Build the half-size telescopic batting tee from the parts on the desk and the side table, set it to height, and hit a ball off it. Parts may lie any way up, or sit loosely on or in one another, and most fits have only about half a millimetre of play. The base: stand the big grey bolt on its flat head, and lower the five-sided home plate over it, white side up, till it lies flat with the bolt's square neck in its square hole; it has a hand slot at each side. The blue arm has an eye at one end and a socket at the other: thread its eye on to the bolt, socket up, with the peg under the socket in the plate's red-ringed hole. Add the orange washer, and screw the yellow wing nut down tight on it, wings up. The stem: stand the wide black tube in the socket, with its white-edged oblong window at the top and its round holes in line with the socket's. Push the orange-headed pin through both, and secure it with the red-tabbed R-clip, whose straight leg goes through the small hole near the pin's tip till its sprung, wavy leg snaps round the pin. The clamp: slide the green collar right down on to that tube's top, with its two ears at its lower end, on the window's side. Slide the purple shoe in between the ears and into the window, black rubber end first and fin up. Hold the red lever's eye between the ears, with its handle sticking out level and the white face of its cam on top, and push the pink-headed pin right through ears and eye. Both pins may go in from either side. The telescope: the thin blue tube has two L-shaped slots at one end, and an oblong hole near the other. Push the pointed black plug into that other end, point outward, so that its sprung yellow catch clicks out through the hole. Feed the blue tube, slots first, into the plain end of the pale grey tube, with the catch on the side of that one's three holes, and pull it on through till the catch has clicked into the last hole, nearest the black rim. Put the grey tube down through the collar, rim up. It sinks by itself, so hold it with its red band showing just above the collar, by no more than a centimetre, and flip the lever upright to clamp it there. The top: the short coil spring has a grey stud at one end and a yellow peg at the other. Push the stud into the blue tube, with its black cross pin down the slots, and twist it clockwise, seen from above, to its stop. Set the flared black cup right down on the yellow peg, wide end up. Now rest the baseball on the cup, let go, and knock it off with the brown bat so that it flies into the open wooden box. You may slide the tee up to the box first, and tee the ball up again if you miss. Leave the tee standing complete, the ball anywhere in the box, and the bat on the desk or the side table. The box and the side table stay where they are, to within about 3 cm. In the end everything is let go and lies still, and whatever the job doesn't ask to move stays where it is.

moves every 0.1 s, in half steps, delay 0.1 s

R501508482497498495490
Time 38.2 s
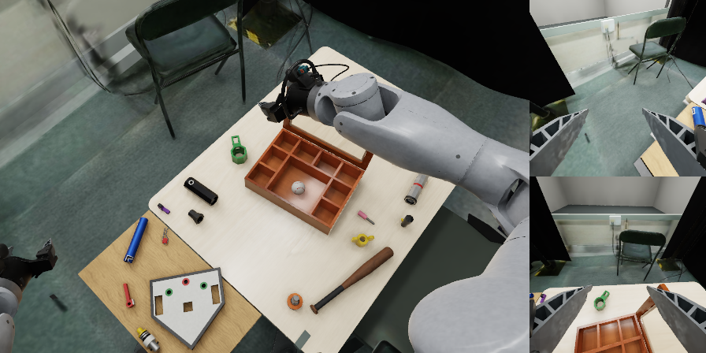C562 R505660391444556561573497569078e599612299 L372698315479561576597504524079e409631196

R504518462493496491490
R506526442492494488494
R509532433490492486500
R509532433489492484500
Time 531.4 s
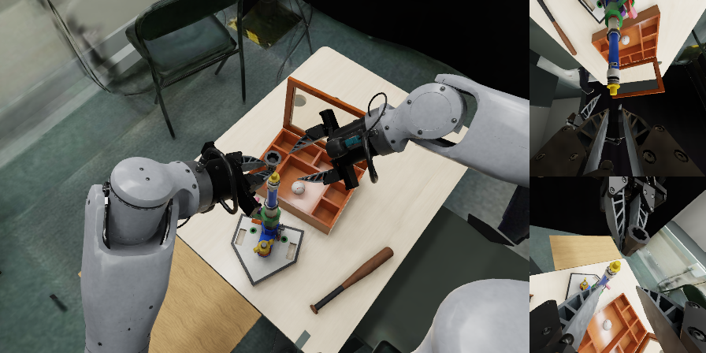C562 R515648337423564503469459586048e616586282 L505641333569553549442500582018e448650237

L508508501
L502512502
L500516500
L500516500
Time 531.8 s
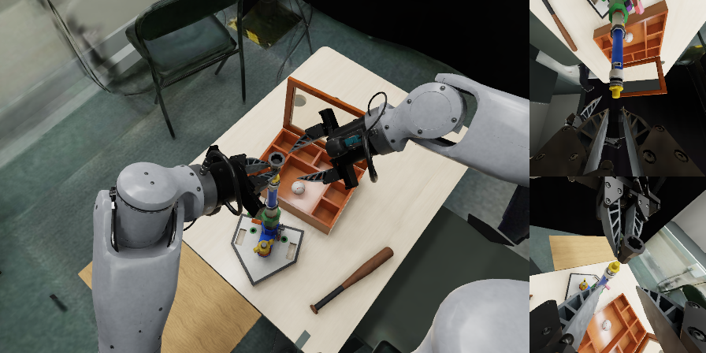C562 R515648337423564503469459586048e616586282 L507642333570551549442502581018e452651235

L500512500
L500506502
hold
hold
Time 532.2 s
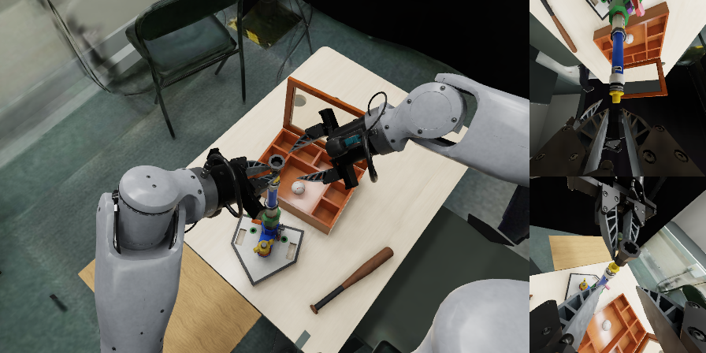C562 R515648337423564503469459586048e616586282 L507644333570551549442502581018e452652234

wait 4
L498500498500498498490
L498502498
L499504496502496498490
L499504496
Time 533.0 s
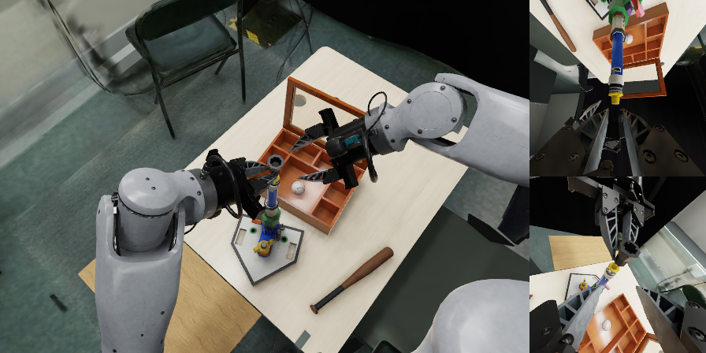C562 R515648337423564503469459586048e616586282 L506645333570551551440502580018e453652233

L501504496
L498504500
L498504500e511504496
Le511504498
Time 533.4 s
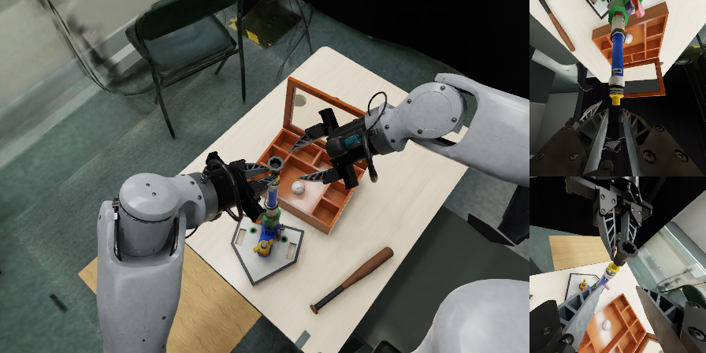C562 R515648337423564503469459586048e616586282 L506645333569550552440502580018e454653232

hold
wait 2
L502502498
L502504498
L500506498
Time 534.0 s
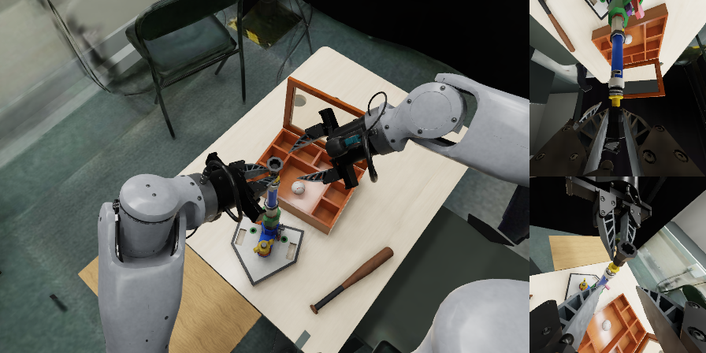C562 R515648337423564503469459586048e616586282 L506646333570550552440502580018e455654232

L500506500
L500508502
L498508502
L498506500
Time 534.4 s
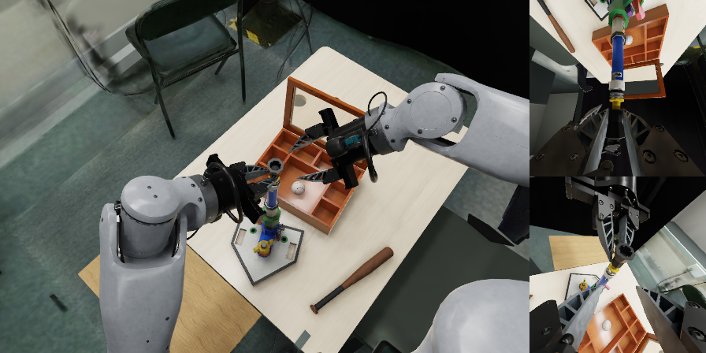C562 R515648337423564503469459586048e616586282 L506647333570550551440502580018e456654231

L500506500
L500506500
L500504500
hold
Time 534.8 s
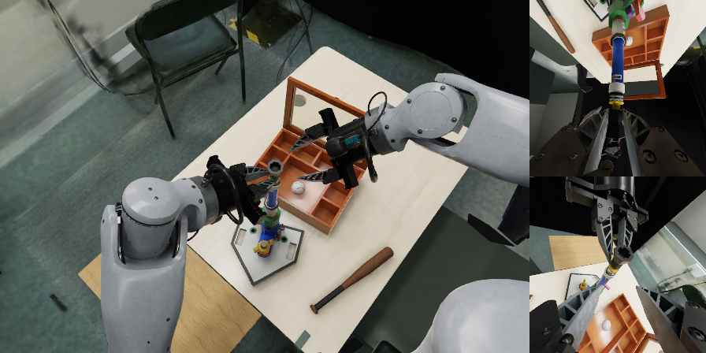C562 R515648337423564503469459586048e616586282 L506648333570550552440502580018e456654230

hold
L500502502
L500504500
L500506500
L500506500502500500490
L500506500
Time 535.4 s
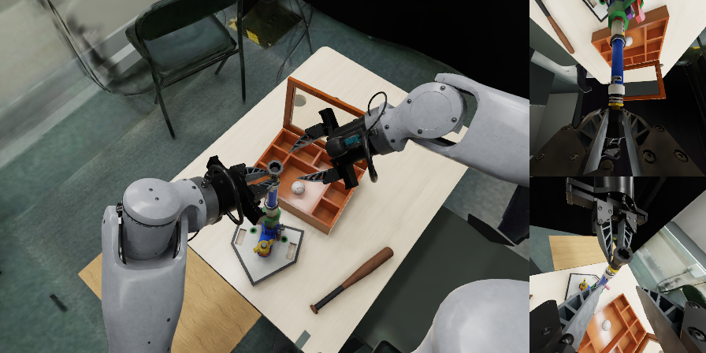C562 R515648337423564503469459586048e616586282 L506649333570550552440502580018e456654230

L500506498
L500504498
hold
hold
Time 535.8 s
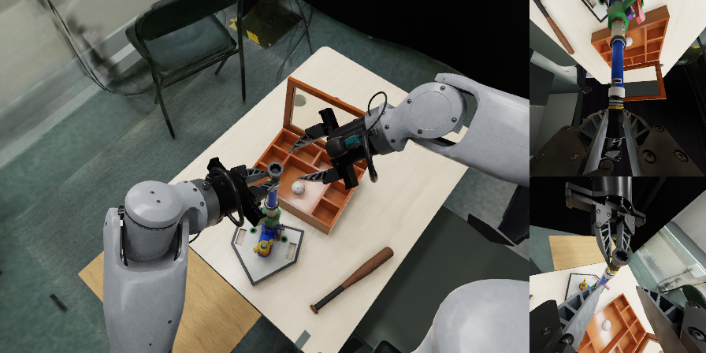C562 R515648337423564503469459586048e616586282 L506649333570550552440501580018e456655229

hold
L500500500502500502514
L500500500502500502514
L500500500500500500512
hold
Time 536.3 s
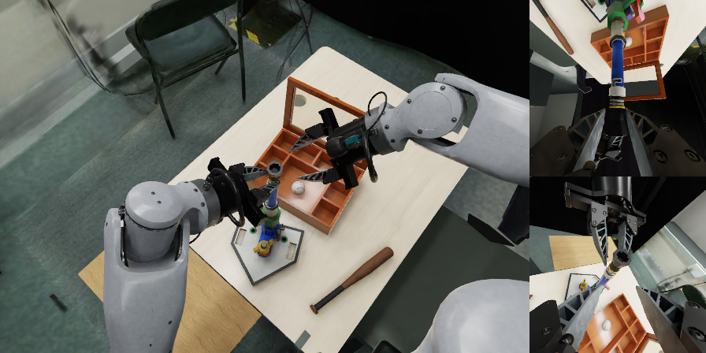C562 R515648337423564503469459586048e616586282 L506649333569550552440501580030e456655229

hold
hold
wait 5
R501512504503496496521 L491494492
R503522509506490491521 L482488487
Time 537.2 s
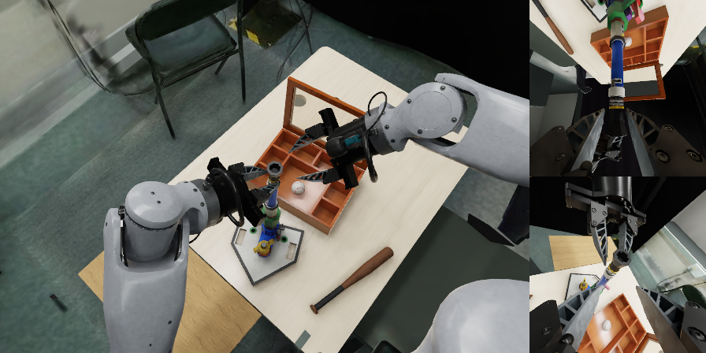C562 R515648338423564503468458585052e616586283 L506649333569550552439501580031e456655229

R506538513507480485513 L469478479
R505548517509474481500 L460472471
R504556523512474480500 L455468468
R505558521512472478500 L453466468
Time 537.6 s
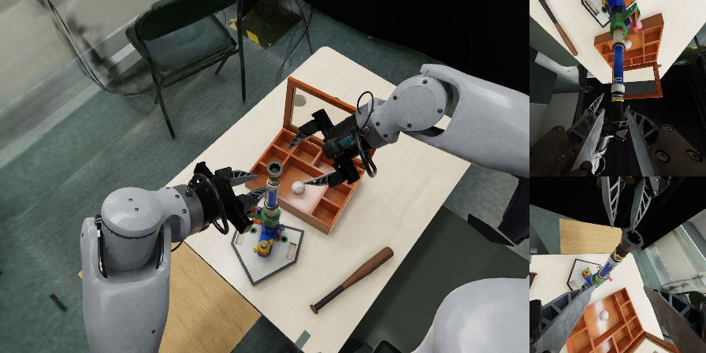C562 R517656341431572497452458577069e612588289 L500645328570550552440502580031e452655227

R505560521512470478500 L458470475
R503560521510470477500 L465476480
R505560519510472477500 L482486489
R503560521512472480500 L492494497
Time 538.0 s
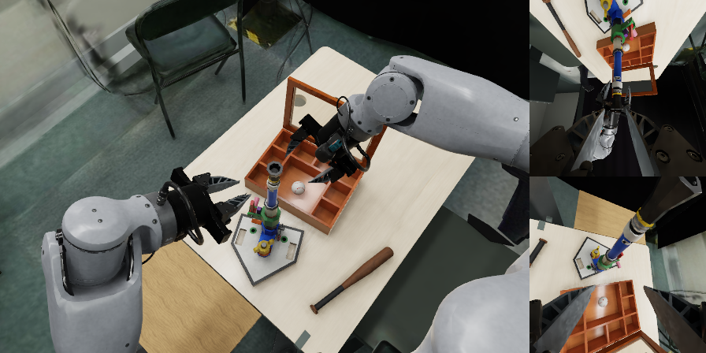C562 R519668346446583491430461560069e605592299 L493640323569550552439501580031e446654224

R505560519512470478500
R505560519510470477500
R503560519510472477500
R505560521512472478500
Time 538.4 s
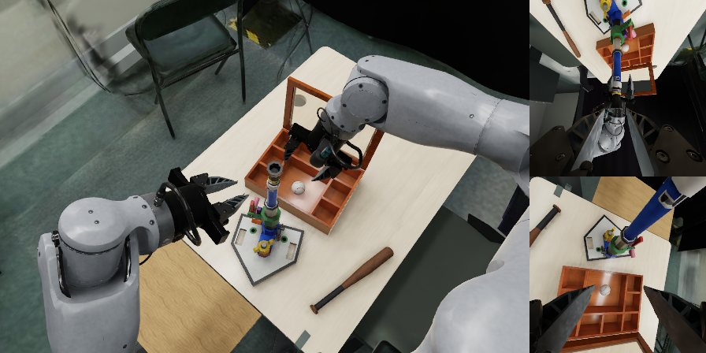C562 R521679351462592489414469541069e597596306 L493640322569550552439501579031e446654224

R505560517510470477500
R505560517510470477500
R503560519510472477500
R504554515509474481500
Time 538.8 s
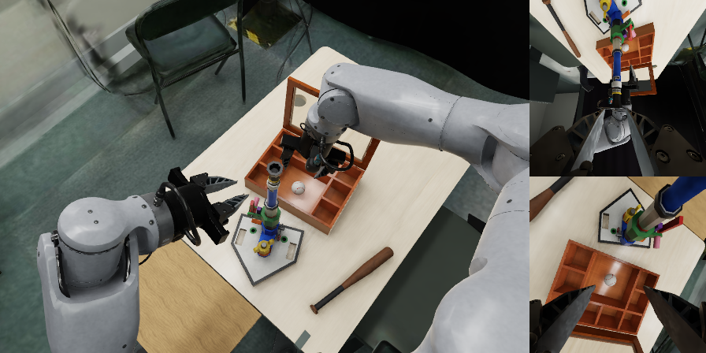C562 R523691356480598492404482519069e589599312 L492640322569550552439501580031e446654224

R501538508506482487500
R501532506504486489500
R503530507504486489500
R503530505504488490500e483520503
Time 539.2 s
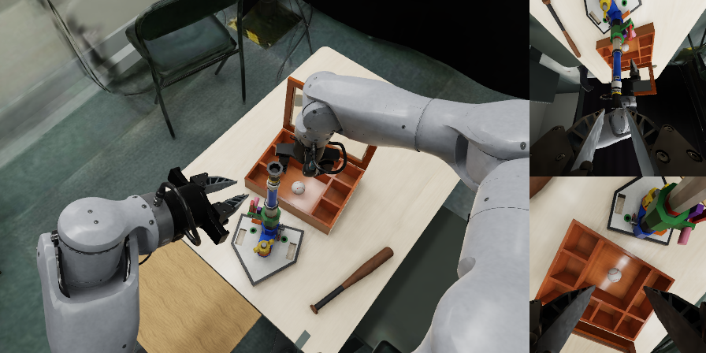C562 R523698359491599495401491506069e582602315 L492640322569550552439501580031e446654224

R503524505503490492500e487518502
R502522500503492494500
R502518500503492494500
R502518500501494494500
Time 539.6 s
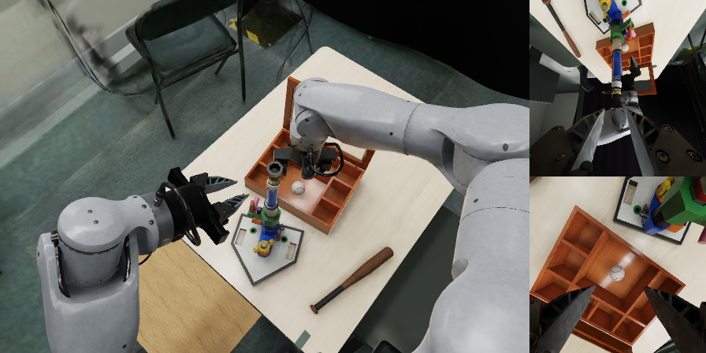C562 R524702360496600498400496498069e579605316 L492640322569550552439501580031e446654224

R504518503501494494500
R504516503503492494500
R502510498 Le490498500
R501506496 Le490498500
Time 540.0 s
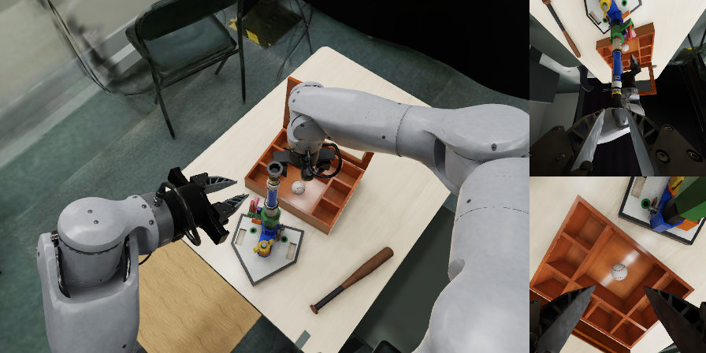C562 R524704361500600500400500494069e577606317 L492640322569549552439501580031e446654224

R501504496
R501504496
R501504496
R501504496
R503504496
R502504498
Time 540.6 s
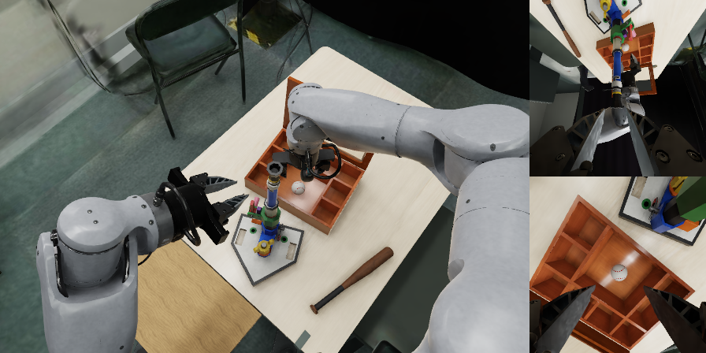C562 R524705361500600500400500494069e577606317 L492640322569550552439501580031e444654224

hold
hold
hold
R500516498500502500487
R500532498500502500487
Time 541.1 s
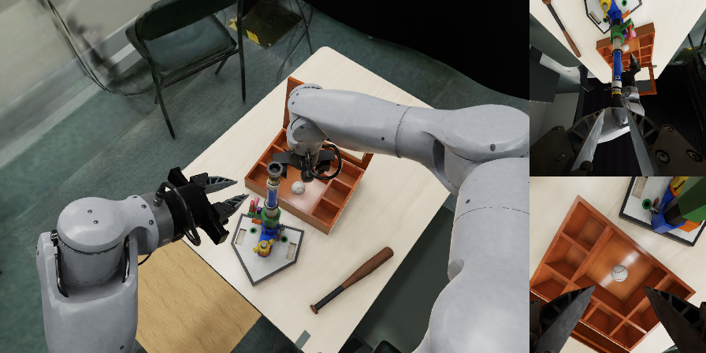C562 R524705361500600500400500494067e577606317 L492640322569550552439501580031e444654224

R501544496498500500492
R501544496
R501538494
R501524496
